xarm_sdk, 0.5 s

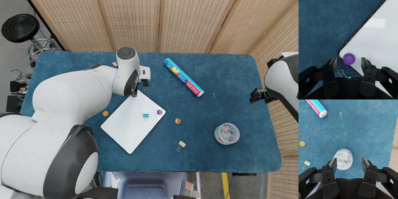R 513 -402 291, 0 0 -100, 13 -99 0, 50. L 615 118 50, 1 -2 -100, -99 -13 -1, 50. Camera 245 5 861, 37 3 -93, 10 -99 1
right.set_servo_cartesian([513.3, -401.7, 291.3, -180.0, 0.2, 7.3])
right.set_gripper_position(501)
left.set_servo_cartesian([614.7, 118.1, 50.1, -179.4, -1.2, -82.4])
left.set_gripper_position(495)

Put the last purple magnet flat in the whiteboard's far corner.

right.set_servo_cartesian([513.2, -401.5, 291.2, -179.9, 0.2, 7.3])
right.set_gripper_position(502)
left.set_servo_cartesian([615.1, 121.0, 49.1, -179.9, 0.3, -82.9])
left.set_gripper_position(497)
